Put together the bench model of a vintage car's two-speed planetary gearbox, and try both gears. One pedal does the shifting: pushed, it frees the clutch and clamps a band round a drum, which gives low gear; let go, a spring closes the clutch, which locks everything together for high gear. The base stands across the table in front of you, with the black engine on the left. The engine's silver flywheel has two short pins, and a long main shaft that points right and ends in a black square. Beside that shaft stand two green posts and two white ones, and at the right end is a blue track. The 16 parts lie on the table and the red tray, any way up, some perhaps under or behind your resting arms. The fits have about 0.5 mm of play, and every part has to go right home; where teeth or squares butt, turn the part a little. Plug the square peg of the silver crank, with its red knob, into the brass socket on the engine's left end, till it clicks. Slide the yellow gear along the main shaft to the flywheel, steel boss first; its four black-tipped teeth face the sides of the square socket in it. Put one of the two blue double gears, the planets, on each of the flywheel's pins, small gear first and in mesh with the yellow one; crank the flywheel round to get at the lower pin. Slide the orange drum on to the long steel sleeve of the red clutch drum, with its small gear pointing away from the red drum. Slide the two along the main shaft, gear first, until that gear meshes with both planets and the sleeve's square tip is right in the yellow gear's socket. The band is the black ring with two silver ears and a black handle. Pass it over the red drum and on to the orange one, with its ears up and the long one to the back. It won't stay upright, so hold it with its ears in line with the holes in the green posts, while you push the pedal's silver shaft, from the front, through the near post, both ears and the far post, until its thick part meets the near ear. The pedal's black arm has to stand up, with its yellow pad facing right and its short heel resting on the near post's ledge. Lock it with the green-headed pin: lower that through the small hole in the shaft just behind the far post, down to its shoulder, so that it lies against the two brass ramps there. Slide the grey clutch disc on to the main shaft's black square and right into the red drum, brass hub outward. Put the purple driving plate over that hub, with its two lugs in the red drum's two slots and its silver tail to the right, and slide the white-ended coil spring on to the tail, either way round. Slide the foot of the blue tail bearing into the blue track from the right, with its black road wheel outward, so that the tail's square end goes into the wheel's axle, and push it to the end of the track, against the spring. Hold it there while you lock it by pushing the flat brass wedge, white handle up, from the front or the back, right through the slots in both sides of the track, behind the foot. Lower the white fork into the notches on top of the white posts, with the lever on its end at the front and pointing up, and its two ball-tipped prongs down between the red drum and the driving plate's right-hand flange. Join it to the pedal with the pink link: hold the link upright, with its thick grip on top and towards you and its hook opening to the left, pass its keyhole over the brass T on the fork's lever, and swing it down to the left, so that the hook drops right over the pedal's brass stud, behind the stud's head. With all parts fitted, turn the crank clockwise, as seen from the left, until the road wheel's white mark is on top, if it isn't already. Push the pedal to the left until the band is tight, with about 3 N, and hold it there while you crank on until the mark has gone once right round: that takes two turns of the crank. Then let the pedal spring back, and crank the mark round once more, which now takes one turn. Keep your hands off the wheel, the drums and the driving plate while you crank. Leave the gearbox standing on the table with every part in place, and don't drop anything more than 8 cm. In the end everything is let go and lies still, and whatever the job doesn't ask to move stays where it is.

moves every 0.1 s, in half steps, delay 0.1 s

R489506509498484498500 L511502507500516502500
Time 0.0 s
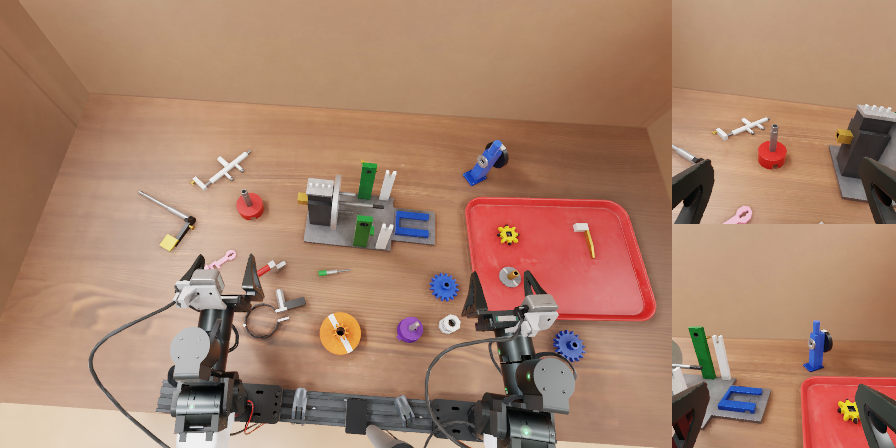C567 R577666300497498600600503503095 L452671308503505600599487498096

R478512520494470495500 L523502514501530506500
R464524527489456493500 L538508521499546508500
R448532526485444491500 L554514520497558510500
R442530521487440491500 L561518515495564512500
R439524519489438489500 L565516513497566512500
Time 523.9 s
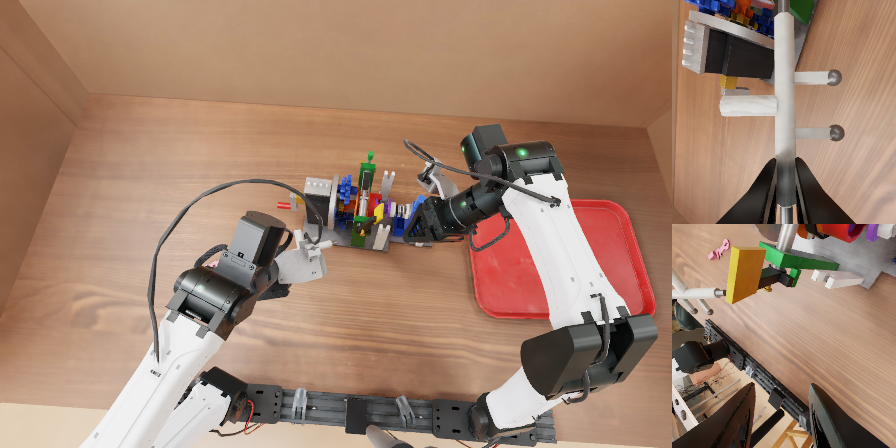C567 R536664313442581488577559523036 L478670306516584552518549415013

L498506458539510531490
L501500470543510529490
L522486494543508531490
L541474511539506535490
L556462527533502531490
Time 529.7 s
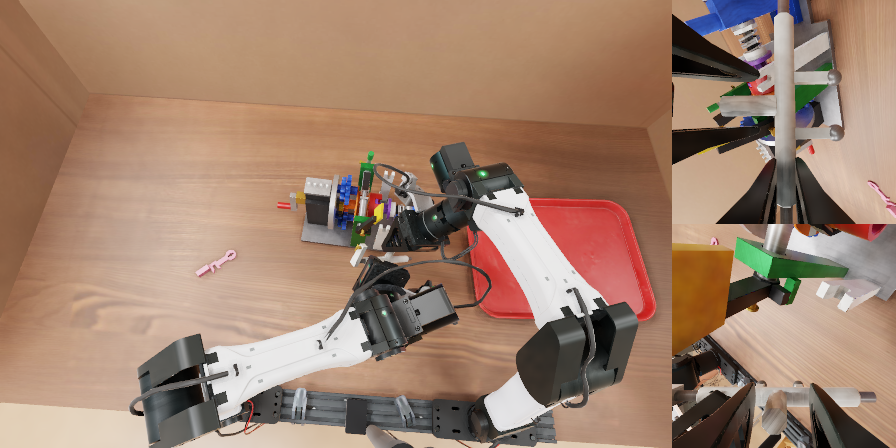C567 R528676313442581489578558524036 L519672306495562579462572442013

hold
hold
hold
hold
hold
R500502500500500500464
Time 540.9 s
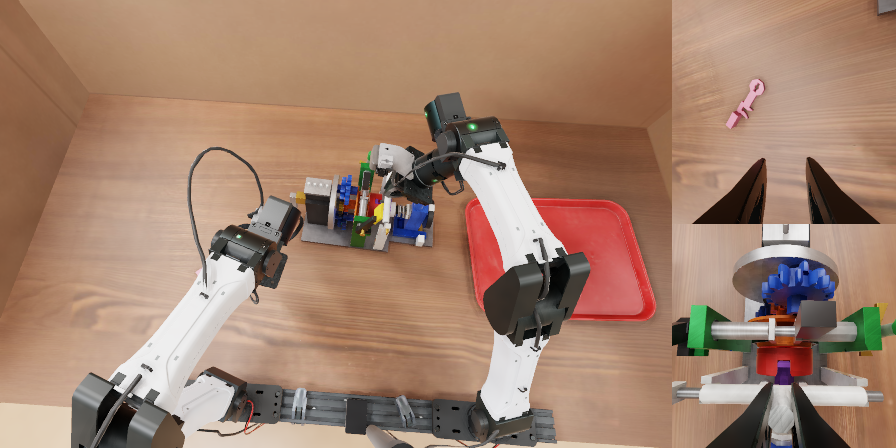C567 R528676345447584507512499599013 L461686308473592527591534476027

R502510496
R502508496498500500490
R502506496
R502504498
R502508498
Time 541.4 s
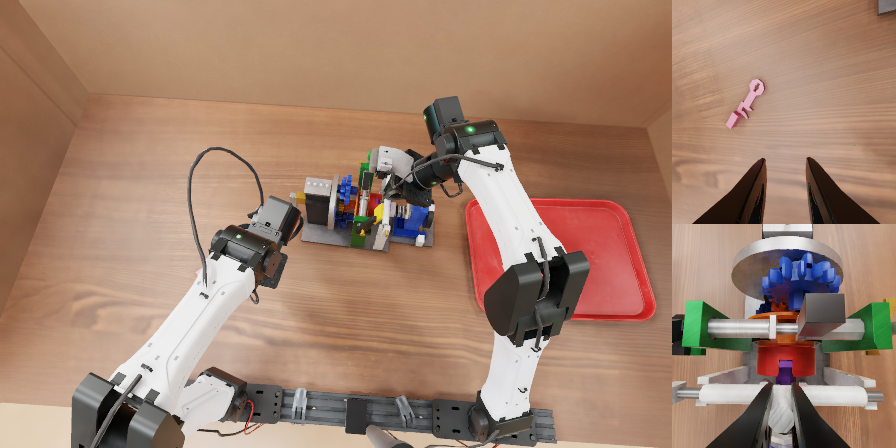C567 R528678344447584507512500599013 L461686308473592527591534476027

R502510498
R502514496
R501518494
R501520494
R501518494
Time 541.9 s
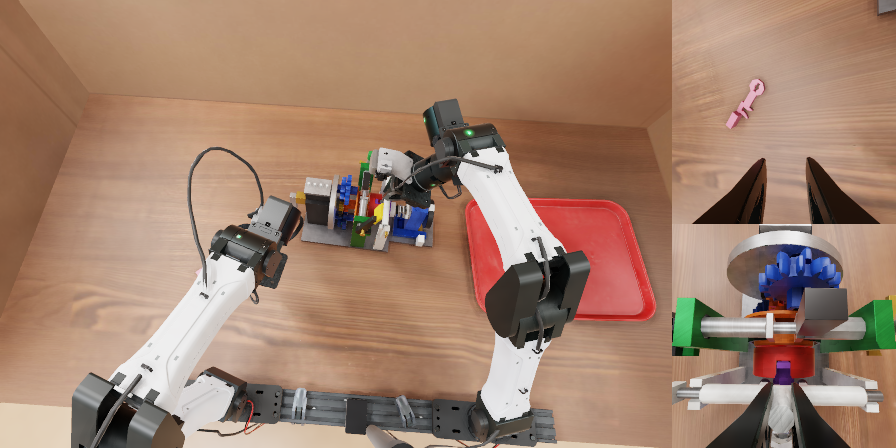C567 R528680344447584508512498599013 L461686308473592527591534476027

R501516494
R501516494
R502508496
R500504500500498500490
hold
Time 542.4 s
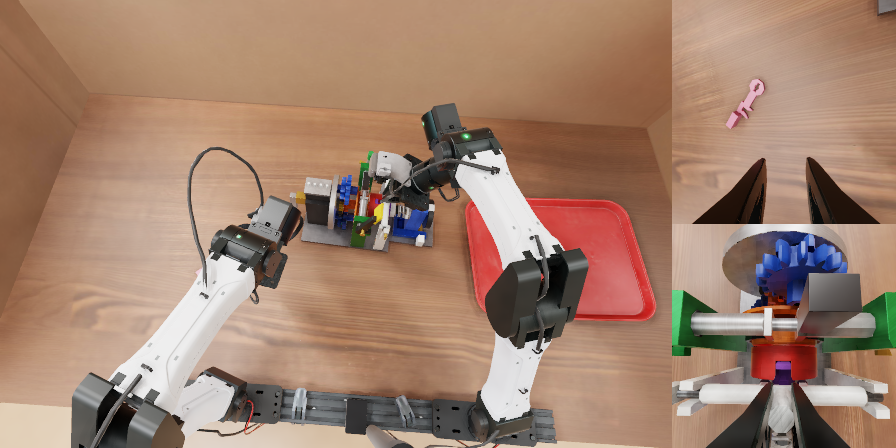C567 R528682344447584508512499599013 L461686308473592527591534476027

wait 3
L492504499501484494513
L484508499501468488513
R500502500500500500524 L478512498500456482506
R500502500500500500524 L480514498498450478500
R500502500500500500518 L484514497500448476500
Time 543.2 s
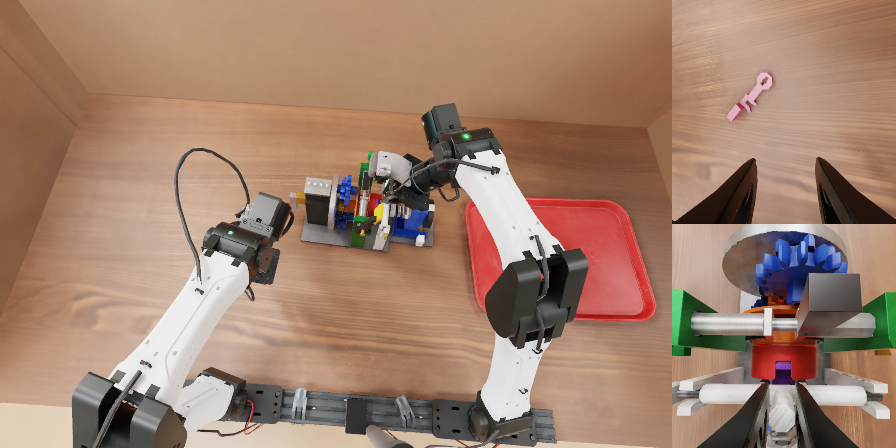C567 R528682344447584508512499599026 L457687308473593523595530490039

L486514495500448476500
R508492499 L487514493498448476500
R514480497 L487514493498446474500
R526456494 L485514493498446474500
R538432499 L485514491498446474500
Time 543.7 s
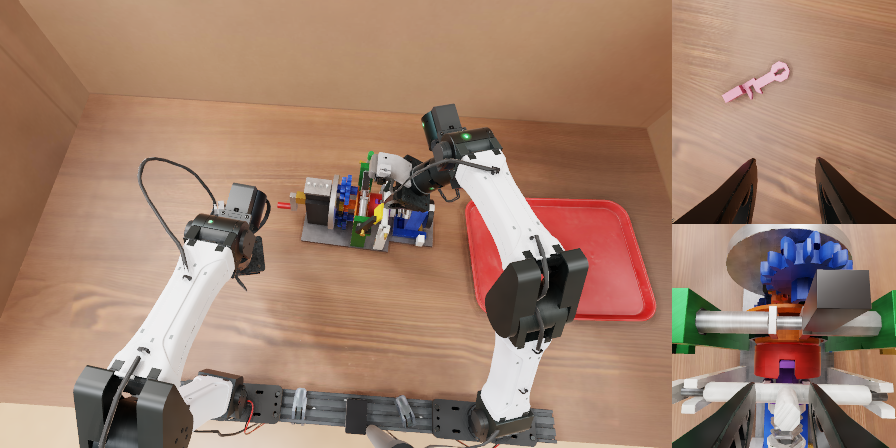C567 R529682343447585505511501599035 L451690309478596516596519523039

R542432494511506515500 L487512491498448474500
R541448481516512527500 L489514491498448474500
R532474453513516535500 L489514491498448474500
R523492440509518541500 L489514493496448474500
R517502434504520544500 L490512495498448474500
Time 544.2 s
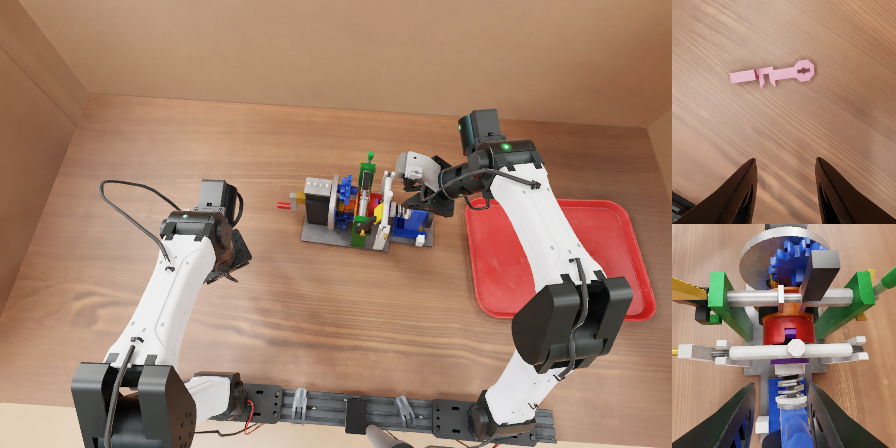C567 R537675340441579515517494598035 L446692309485598510586508551039

R516506432498520546500 L490512495498448474500
R517506434498520548500 L492512495498446474500
R515506435498520550500 L492512497498446474500
R514506433496520550500 L492512497498446474500
R514506433494520553500 L490512499500448474500
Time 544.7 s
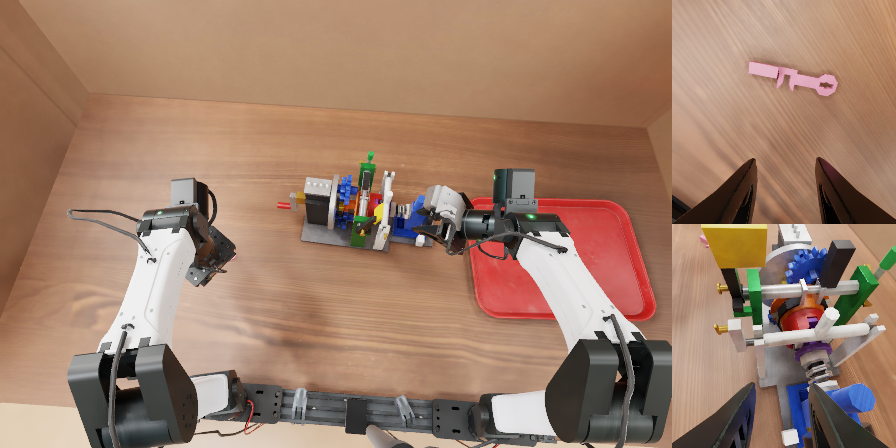C567 R543677328424555534533489594035 L440694308495600506561498579039

R508500451489514539500 L490510499500448474500
R499498468482506526500 L492510501500448474500
R495496488487502515500 L492510503500448476500
R500498496493502509500 L492510505502446476500
R502500496493502507500 L490510505502446474500
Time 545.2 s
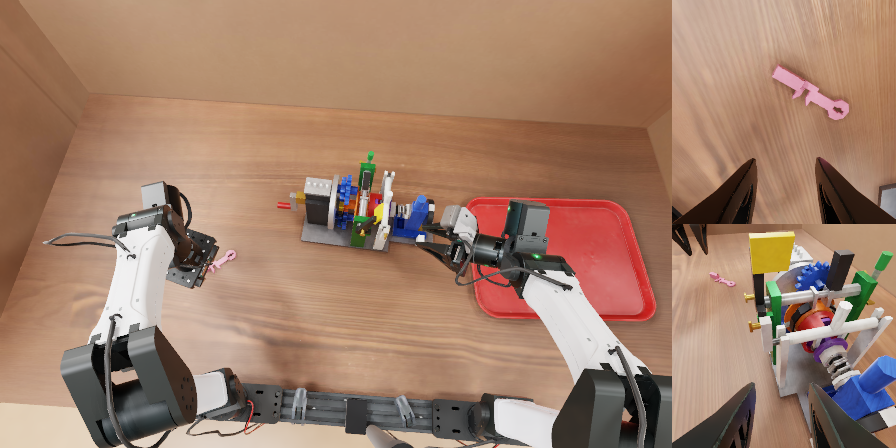C567 R544678321418542539541495591035 L435696308505600505531493595039

R502500498492502505500 L490512503500446474500
R502502498494502502500 L490512503500446474500
L492510505500448474500
L490510505502446474500
L490510505502446474500
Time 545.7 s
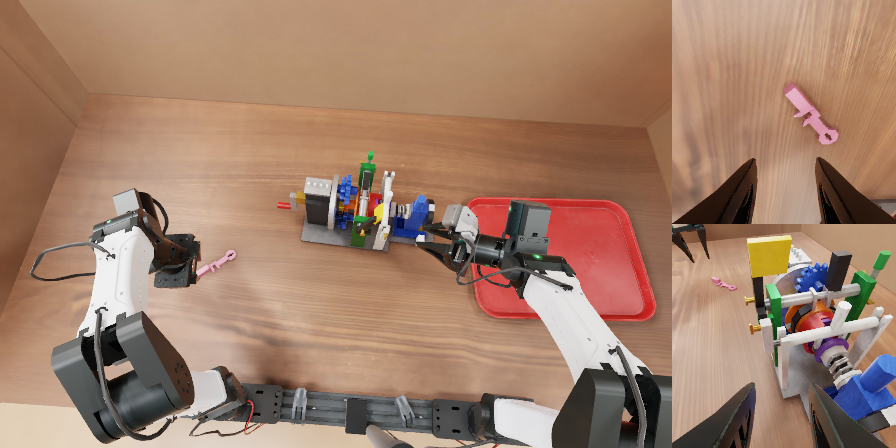C567 R544677321417541539541498591035 L429699308514599509496491600039

L492510505500446472500
L494512502500446472500
L502510502500462478500
L502508502500466478500
L504510500498468478500
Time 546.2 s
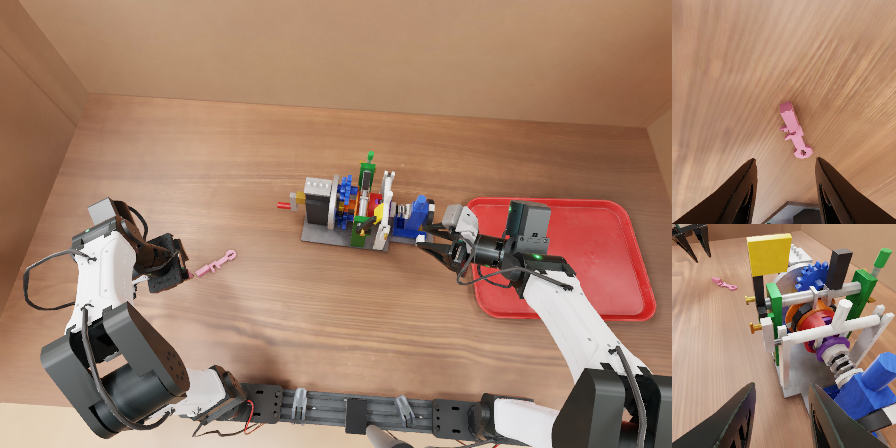C567 R544677321417541538542499591035 L424700310521597516465492593039

L502512498498466478500
L502508500500466480500
L502508500500466480500
L504512498498466478500
L510514495496472480500
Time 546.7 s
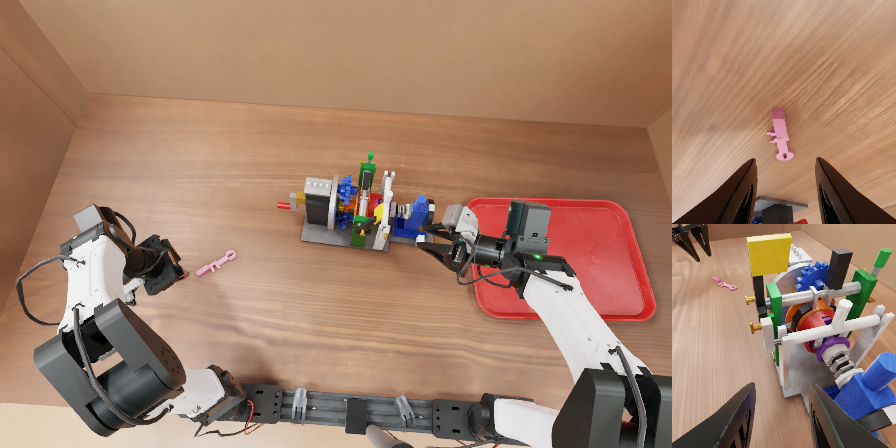C567 R544677321417541538542499591035 L421701310523595522446494584039

L516512495496482482500
L520510494499490486500
L519510492499494488500
L519510492499496488500
L519510490497498488500
